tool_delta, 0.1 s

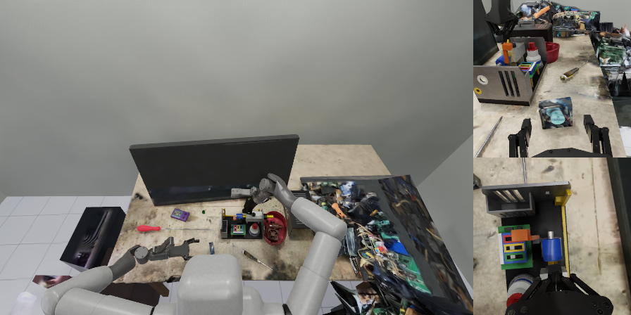R 48 1018 580, -44 90 0, 0 0 100, 0. L -182 1066 399, 97 15 18, 18 -1 -98, 71. Camera 1149, 1 72 70, 100 -1 0

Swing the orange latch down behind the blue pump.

R524489490499502500500 L500500500500500500501
